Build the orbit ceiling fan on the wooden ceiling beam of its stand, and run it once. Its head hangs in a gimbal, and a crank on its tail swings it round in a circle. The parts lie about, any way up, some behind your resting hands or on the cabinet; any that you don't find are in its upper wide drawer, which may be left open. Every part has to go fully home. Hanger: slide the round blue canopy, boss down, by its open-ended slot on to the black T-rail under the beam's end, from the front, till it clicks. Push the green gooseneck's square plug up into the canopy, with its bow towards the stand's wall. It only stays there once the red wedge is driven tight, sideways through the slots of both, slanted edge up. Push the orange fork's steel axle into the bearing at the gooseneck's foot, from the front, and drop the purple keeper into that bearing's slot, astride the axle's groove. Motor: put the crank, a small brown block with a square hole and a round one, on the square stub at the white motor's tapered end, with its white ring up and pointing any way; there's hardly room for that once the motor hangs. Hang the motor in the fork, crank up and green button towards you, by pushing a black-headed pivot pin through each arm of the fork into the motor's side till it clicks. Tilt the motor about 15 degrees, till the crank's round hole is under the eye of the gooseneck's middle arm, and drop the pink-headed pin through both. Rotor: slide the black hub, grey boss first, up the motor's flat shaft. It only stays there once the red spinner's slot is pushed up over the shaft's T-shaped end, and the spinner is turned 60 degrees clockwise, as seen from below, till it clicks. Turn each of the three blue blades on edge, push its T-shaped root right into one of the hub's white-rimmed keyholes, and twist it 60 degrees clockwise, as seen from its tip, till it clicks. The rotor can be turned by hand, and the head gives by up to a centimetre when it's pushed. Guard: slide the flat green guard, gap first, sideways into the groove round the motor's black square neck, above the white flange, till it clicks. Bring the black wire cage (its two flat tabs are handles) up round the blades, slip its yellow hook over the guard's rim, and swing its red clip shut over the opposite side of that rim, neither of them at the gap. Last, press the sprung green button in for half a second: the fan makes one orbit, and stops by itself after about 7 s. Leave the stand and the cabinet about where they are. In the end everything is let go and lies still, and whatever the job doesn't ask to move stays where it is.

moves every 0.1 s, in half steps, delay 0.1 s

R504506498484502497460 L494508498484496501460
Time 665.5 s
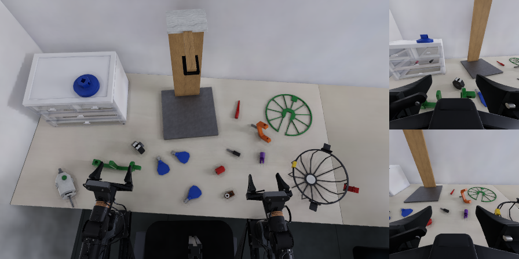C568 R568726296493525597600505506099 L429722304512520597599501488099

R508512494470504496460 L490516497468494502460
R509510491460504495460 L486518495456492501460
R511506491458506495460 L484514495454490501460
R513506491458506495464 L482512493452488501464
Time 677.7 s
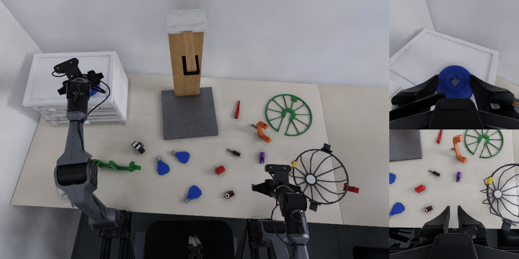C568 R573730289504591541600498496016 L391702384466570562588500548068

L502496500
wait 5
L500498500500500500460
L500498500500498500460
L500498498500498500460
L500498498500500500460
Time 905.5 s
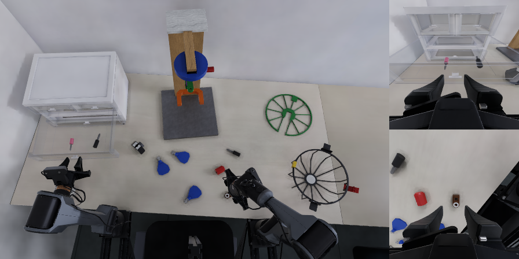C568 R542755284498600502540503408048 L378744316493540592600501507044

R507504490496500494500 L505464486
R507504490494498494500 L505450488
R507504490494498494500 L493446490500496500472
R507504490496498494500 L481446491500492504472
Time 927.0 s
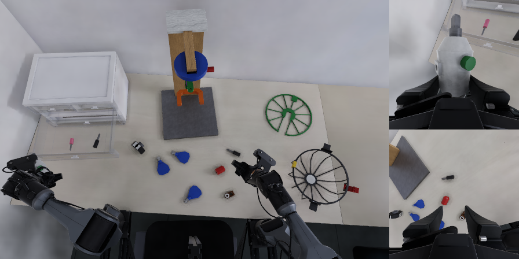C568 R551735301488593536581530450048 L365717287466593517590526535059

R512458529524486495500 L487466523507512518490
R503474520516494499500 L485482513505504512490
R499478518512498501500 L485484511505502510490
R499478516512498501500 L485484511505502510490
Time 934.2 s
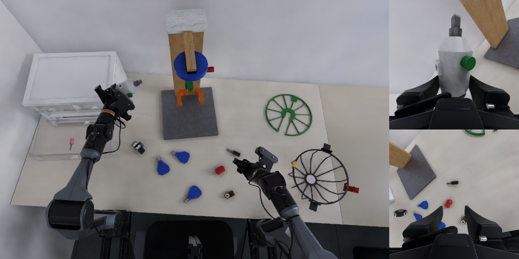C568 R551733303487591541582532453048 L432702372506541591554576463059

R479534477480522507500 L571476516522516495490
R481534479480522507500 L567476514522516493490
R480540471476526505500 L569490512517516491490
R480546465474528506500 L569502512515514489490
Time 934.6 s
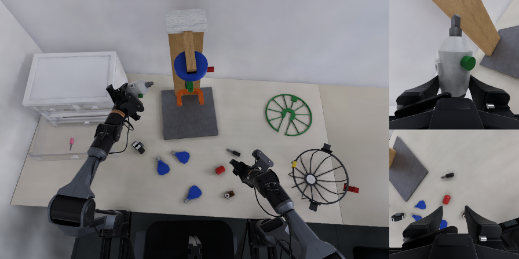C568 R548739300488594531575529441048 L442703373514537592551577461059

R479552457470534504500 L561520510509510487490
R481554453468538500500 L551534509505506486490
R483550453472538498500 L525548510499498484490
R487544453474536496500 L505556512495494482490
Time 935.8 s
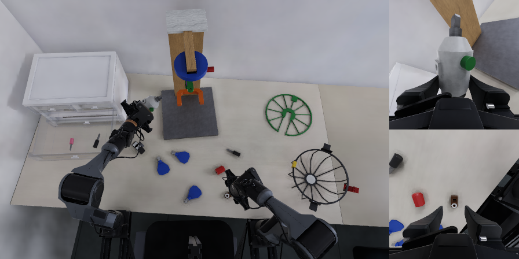C568 R543755283501600501541500409048 L447735369517556581563558448059

R502502496 L480530499497486488490
R502502496 L490524499499488490490
L496520498501490490490
L498520498501492492490
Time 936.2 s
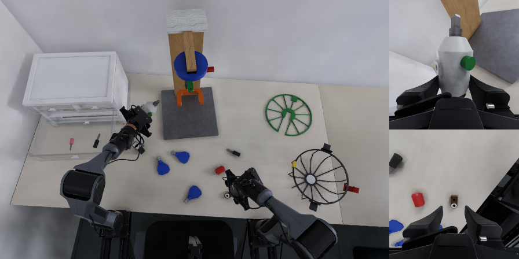C568 R543755283501600500541500409048 L445743366514562577568551447059

L498518500501494492490
L500504506506496494490
L506498508508496494490
L511496509510498495490
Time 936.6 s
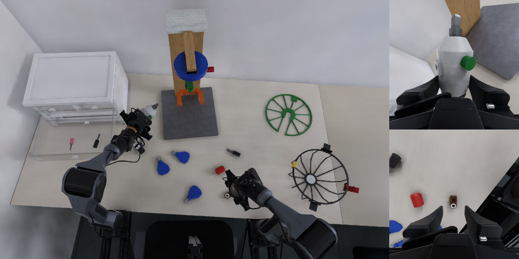C568 R543756283501600500541500409048 L444747364514565575570547447059

L513496509510500495490
L512498507510500495490
L512498507510500495490
L512498507510500493490
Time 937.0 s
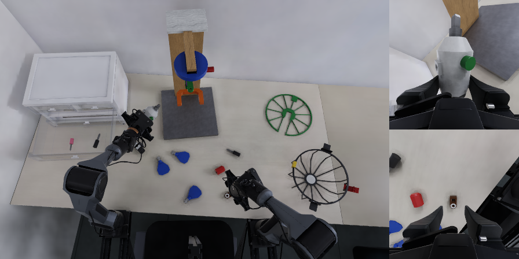C568 R543756283501600500541499409048 L446749364515565574571546446059

L511494509510500495490
L507490512510500495490
L505486512510500497490
L503486512510498497490
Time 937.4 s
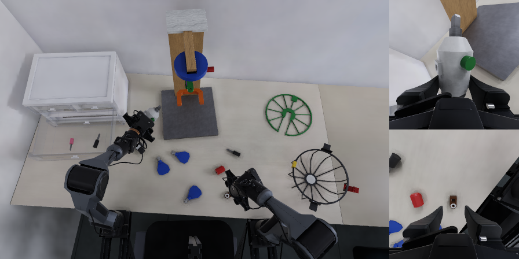C568 R543756283501600500541499409048 L447751363515566574571545445059

L503484512512498497490
L503484512512500497490
L503484512512500497490
L501484514510500497490
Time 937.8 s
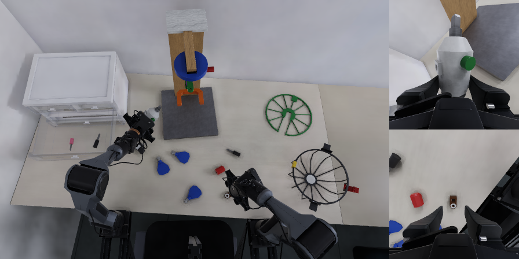C568 R543756283501600500541499409048 L447751363515566574571544446059

L501484514510500497490
L501484514510498497490
L501484514510498497490
L499484514510498497490
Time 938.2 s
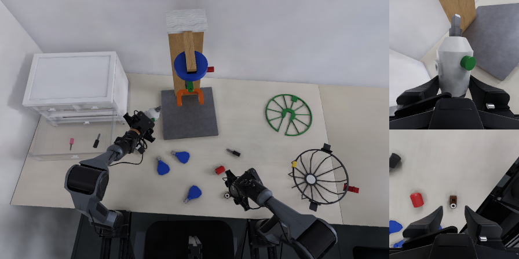C568 R543756283501600500541499409048 L447751363516566574571544445059

L501484514512498497490
L501484514512498497490
L525486512514504497490
L551488511516512495490
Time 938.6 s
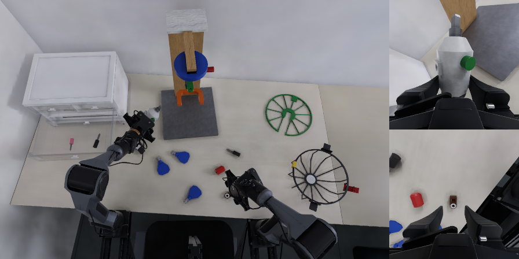C568 R543756283501600500541499409048 L448751363516566574571544445059

L575480513520518495490
L585468517524522495490
L577462519526520496490
L579450521528520494490
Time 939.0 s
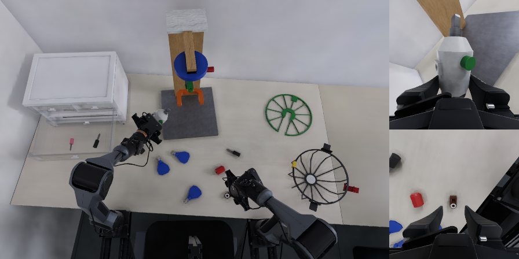C568 R543756283501600500541500409048 L458751362523563574565546440059

L583444519530520492490
L589440514532522492490
L567448514528516492490
L567446510528518492490
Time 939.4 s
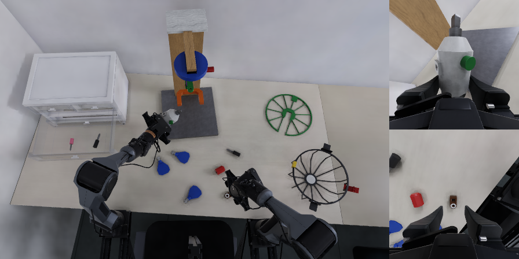C568 R543756283501600500541500409048 L472747362534556576558550436059

L572444505528518492490
L584440501529522490490
L568446504525518490490
L568442500527516490490
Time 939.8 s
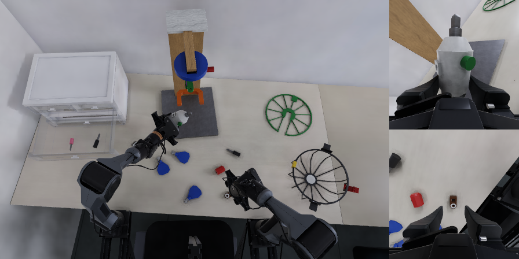C568 R543756283501600500541500409048 L481744361542551575553554435059

L574440495527518488490
L584436491529520486490
L566442496525516486490
L566440492525516486490
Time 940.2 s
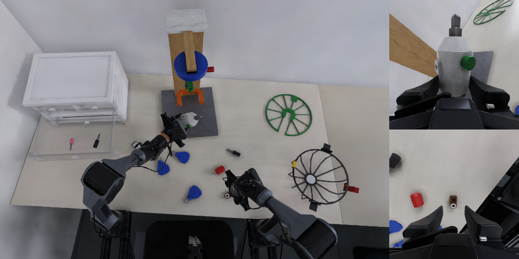C568 R543756283501600500541500409048 L493739357551544574547558433059

L569438486525518486490
L577436479527520484490
L565440484525516484490
L555442487523514485490
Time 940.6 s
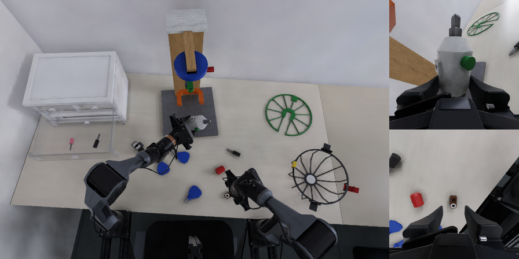C568 R543756283501600500541500409048 L501736354558539571542561433059

L547446489521512487490
L544446491519510487490
L540448492519510485490
L536450494517508485490
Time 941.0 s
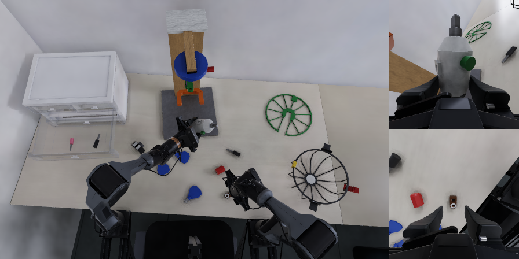C568 R543756283501600500541500409048 L508733350564534569538563433059

L530452496517506485490
L528454498515506485490
L526454498515506487490
L524454499515506485490
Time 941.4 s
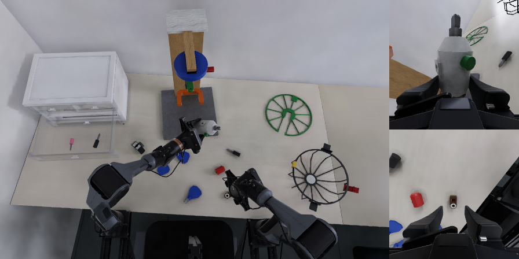C568 R543756283501600500541500409048 L511732348567532567537564433059

L526454498515506485490
L522454501515504485490
L516458503513502485490
L512458505513502487490
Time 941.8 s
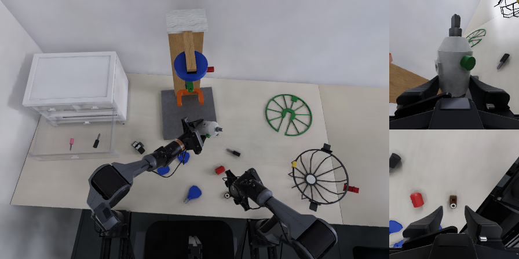C568 R543756283501600500541500409048 L513731347568531566536565433059

L510460507513500487490
L510460507511500487490
L510460507511500487490
L508460507511500485490
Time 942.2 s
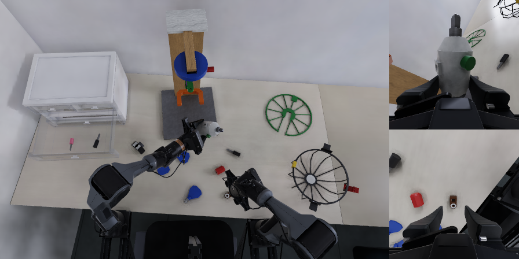C568 R543756283501600500541500409048 L514731347568531566535565433059

L508462507511500487490
L508462507511500487490
L508462507511500487490
L508462507511500487490
L508462507511500487490
L508462507511500487490
L508466507509500487490
L506474506507500490490
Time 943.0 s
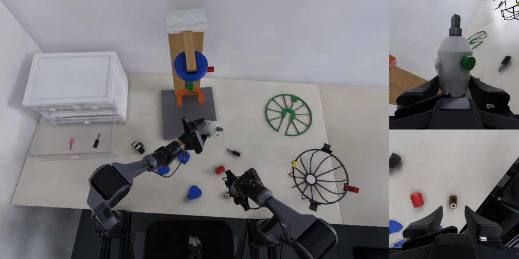C568 R543756283501600500541500409048 L515728348569526567537566435058

L502486504504500494490
L500494502
hold
hold
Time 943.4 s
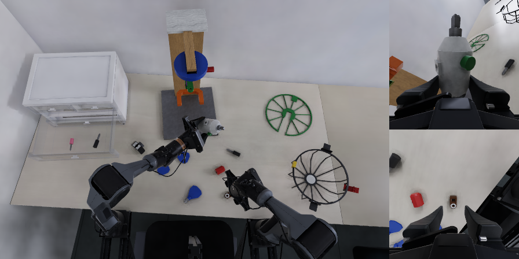C568 R543756283501600500541500409048 L515726348570524567539567436058

hold
hold
hold
hold
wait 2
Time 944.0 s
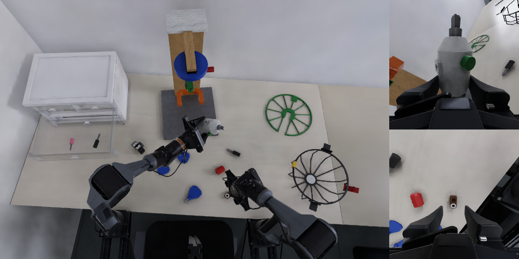C568 R543756283501600500541500409048 L515726348570523567539566436058

hold
R498520502
R496540502
R494552502
R492550502
R494536502
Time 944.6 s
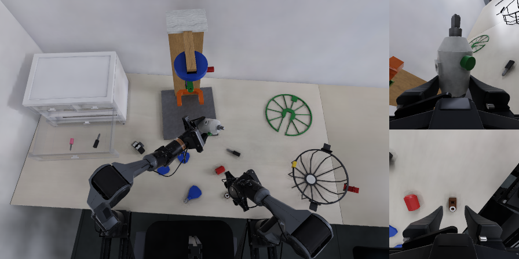C568 R543762282501600499541499409048 L515726348570523567539566436058

R496530502
R498528502
R500528502
R500522502
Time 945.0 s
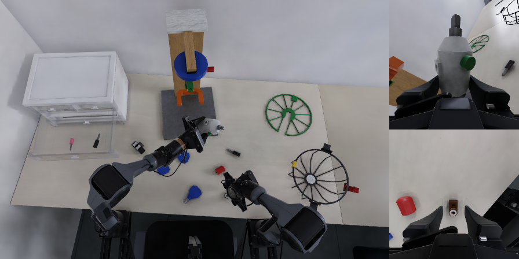C568 R543766282501600500541499409048 L515726348570523567539566436058

R498518500
R500520500
R500522500
R500522500
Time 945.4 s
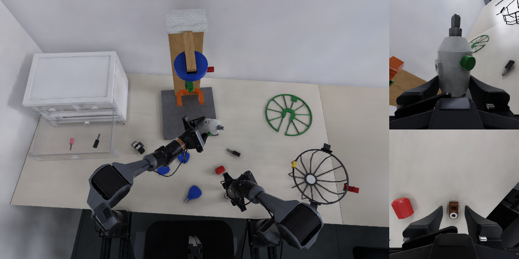C568 R542769282501600500541500409048 L515726348570523567539566436058

R500516500
R500510500
R500506500
R502506498
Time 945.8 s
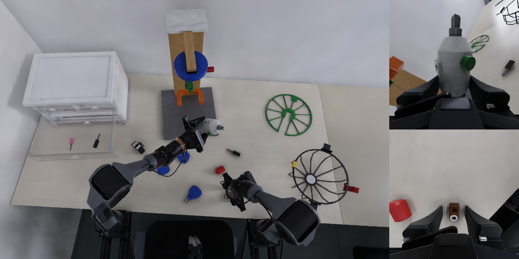C568 R542770283501600500541500409048 L515726348570523567539566436058

R502506498
R502506498
R502506498
R500504500
R500504500
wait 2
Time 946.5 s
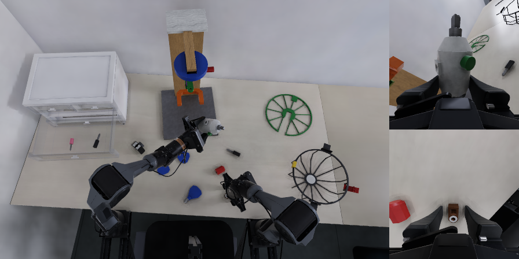C568 R543771282501600500541499409048 L515726348570523567539566436058

R500500500502500500460
R500500500502500500460
R500500500500500500468
R500500502500498500480
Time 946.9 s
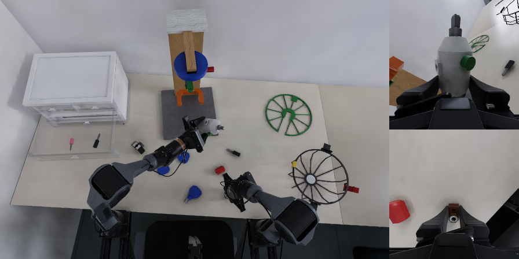C568 R542771282501600500541499409022 L515726348570523567539566436058

R500500500500498500480
R500500502500498500480
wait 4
R500474502
R500448504502500502490
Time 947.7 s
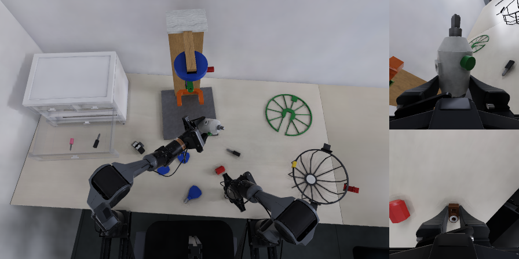C568 R542770282501600500542500409022 L515726348570523567539566436058

R493428514504496508490
R486420525507494514490
R475418542511486521490
R467418552516482529490
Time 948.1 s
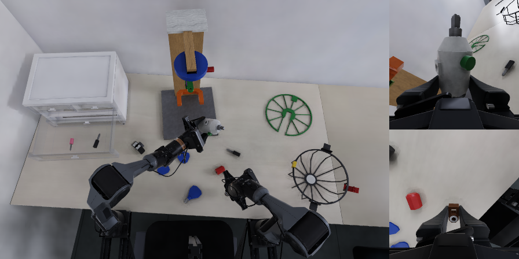C568 R541761285496600503544504410022 L515726348570523567539566436058

R468412562522476531490
R470406568526474530490
R473400574528472528490
R475396580530470526490
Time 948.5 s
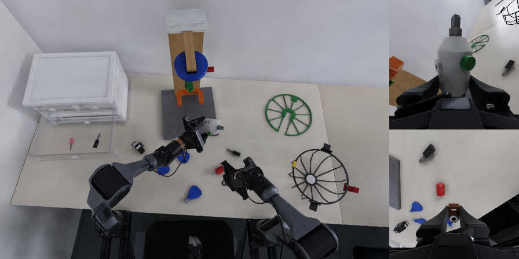C568 R536748295479597512553522418022 L515726348570523567539566436058

R477392584530468526490
R479386587530468524490
R487384587531468522490
R493388583533466520490
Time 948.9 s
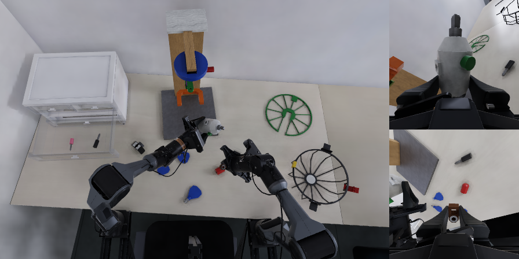C568 R532729311461589522562544435022 L515726348570523567539566436058

R501390576535466518490
R504392572537468516490
R510396564539470512490
R514398557541470509490
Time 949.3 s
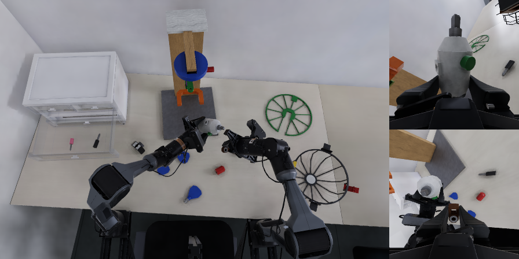C568 R533713324448580531567561457022 L515726348570523567539566436058

R509418548534476506490
R502436540530480504490
R496464526518488503490
R491482517512492503490
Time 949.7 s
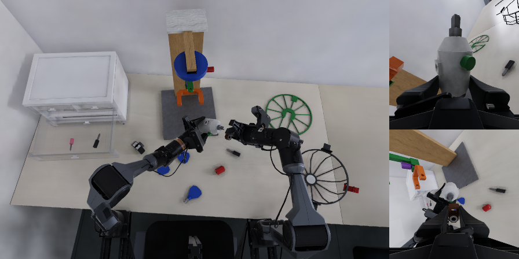C568 R533704331442573537569568475022 L515726348570523567539566436058

R489492511506496504490
R487494513506498502490
R491492511
R495490508
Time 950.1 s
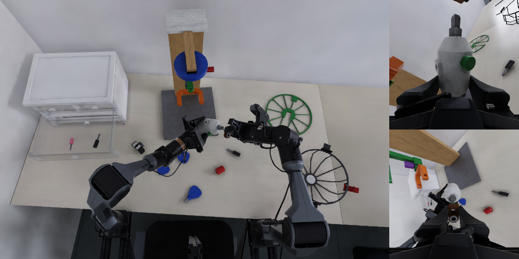C568 R532704332441572536569569477022 L515726348570523567539566436058

R496488506
R498488506
R498488506
R498488506
R498488506
R498488506
R498488504
R498490504
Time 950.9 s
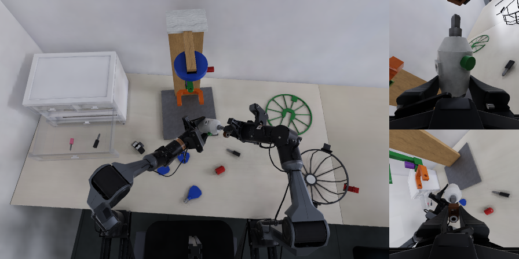C568 R532704332441572537569569477022 L515726348570523567539566436058

R498492502
R498494502
R498494502
R498494502
R498494500
R498494500
R500494500
R500494500
R500494500
R500494500
R500494500
R498500504
R496506506502502502490
R496508506
R495514508502502502490
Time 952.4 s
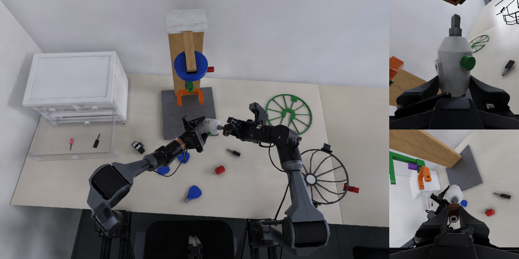C568 R531703333441570539569570479022 L515726348570523567539566436058

R494522506
R494524504500502500490
R496520500
R498516498
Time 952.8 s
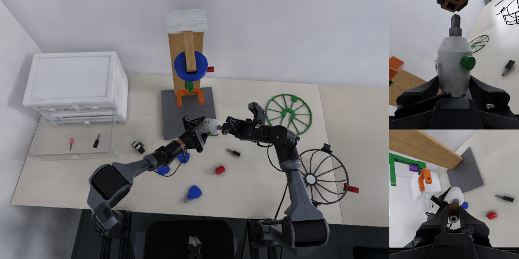C568 R531704335441569541568571480022 L515726348570523567539566436058

R500512498
R500512496
R500512496
R500512496
R500512496
R500512496
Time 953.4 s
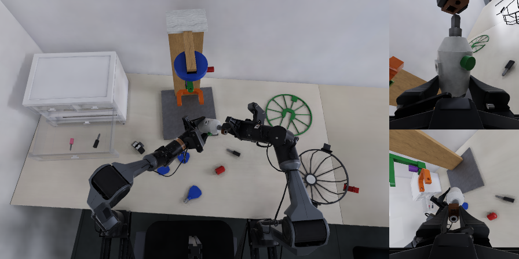C568 R530705335441569542568571479022 L515726348570523567539566436058

R500508496
R500506498
hold
hold
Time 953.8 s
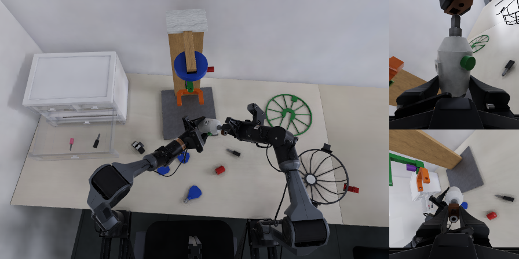C568 R530706335441569541568570479022 L515726348570523567539566436058

R498504500
R496506502
R494508504
R494510504
R492510506
R492512506
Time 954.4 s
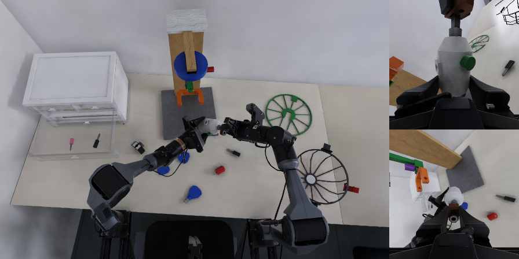C568 R529707335441570541568570479022 L515726348570523567539566436058

R494508504
R498504502
hold
hold
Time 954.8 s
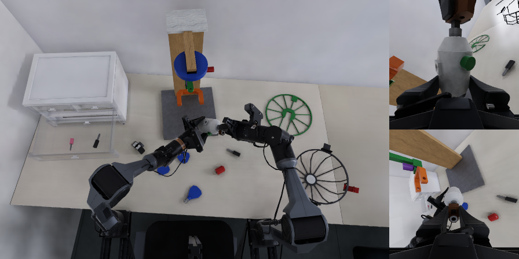C568 R528708336441570541568570479022 L515726348570523567539566436058

R496506504
R492510506
R490512507
R490512507
R490512507498500500490
R490514507
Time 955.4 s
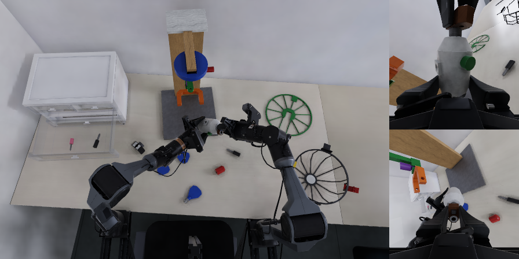C568 R527710337441570541568570479022 L515726348570523567539566436058

R492510504
R494508502 L504496496
R496506500 L504494496
R496504500 L504494496
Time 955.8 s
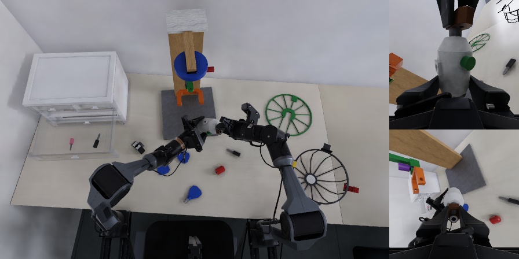C568 R527711338441570541568570478022 L514727349569524568539566436058

R496504500 L504494496
R496506500 L504494496
R496506500 L504494496
R496504500 L504494496
R496504500 L504494496
R496504500 L504494496
R496506500 L504496496
R496504500 L504496496
R496504500 L504494496
R496504500 L504494496
R500502500 L504494496
R506502500500500500490 L504494496
R506502500 L504494496
L504494496
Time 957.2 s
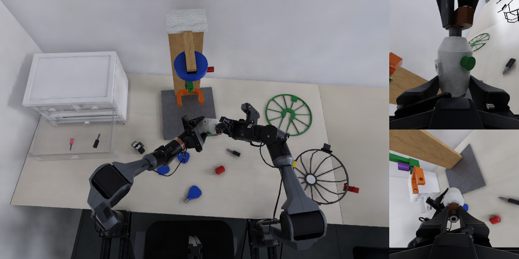C568 R527711338441570541568570479022 L514727349569525568539566436058

L504494496
L504494496
L504496498
L504496498
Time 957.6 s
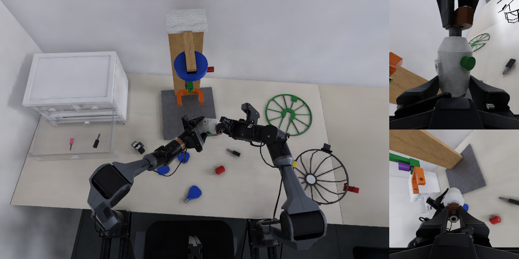C568 R527711338441569541568570479022 L514727349569525568540566436058

L502496498
L502496498
L502496498
L502494500
L502494500
L502494500
L502494500
R504496498 L502494500
R508494496 L502494500
R508494496500500500526 L500494500
R506494498500500500526 L498494502
R502494500502500500519 L496496504
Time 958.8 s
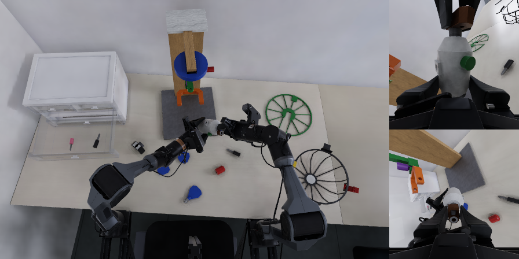C568 R527711337441570540568570478035 L516726347570524567539566436058

R500492500 L491506511
R500492500 L485516515496494504490
R500492500 L485518515496494504490
R500492500 L485518515496494502490
